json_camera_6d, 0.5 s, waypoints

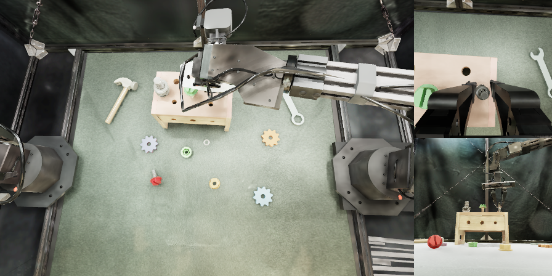R 36 -133 517, 13 -16 98, 99 -1 -13, 17. L -362 36 405, 24 26 94, 3 -97 26, 49. Camera 645, -5 -25 -97
{"right": {"position": [0.036, -0.133, 0.517], "rotation": [-0.031, -0.986, -0.161, 0.991, -0.010, -0.133], "gripper": 0.017}, "left": {"position": [-0.362, 0.036, 0.405], "rotation": [-0.970, 0.035, 0.241, 0.029, -0.966, 0.256], "gripper": 0.049}}

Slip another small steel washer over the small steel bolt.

{"right": {"position": [0.036, -0.132, 0.524], "rotation": [-0.058, -0.983, -0.172, 0.986, -0.030, -0.164], "gripper": 0.010}, "left": {"position": [-0.362, 0.037, 0.405], "rotation": [-0.970, 0.034, 0.242, 0.030, -0.966, 0.256], "gripper": 0.049}}
